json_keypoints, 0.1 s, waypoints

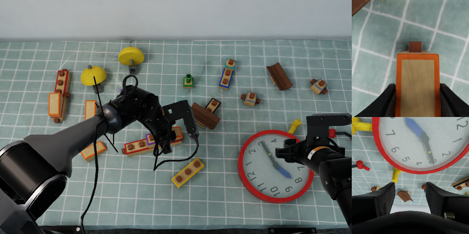R 234 -297 138, 52 -2 -85, -2 100 -4, 47. L 286 20 70, 6 -25 -97, -97 -25 1, 31. Camera -7 -3 852, 40 0 -92, 1 -100 0
{"right": {"points": [171.2, -293.7, 240.7, 234.4, -330.0, 139.7, 233.3, -263.3, 137.0]}, "left": {"points": [278.9, 50.3, 186.2, 261.3, 13.7, 70.4, 310.7, 26.6, 70.1]}}

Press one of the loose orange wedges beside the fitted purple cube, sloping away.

{"right": {"points": [170.9, -295.8, 246.6, 236.5, -332.4, 147.2, 235.6, -265.4, 144.5]}, "left": {"points": [278.4, 52.6, 182.9, 276.4, 19.9, 67.1, 295.8, 24.9, 67.0]}}
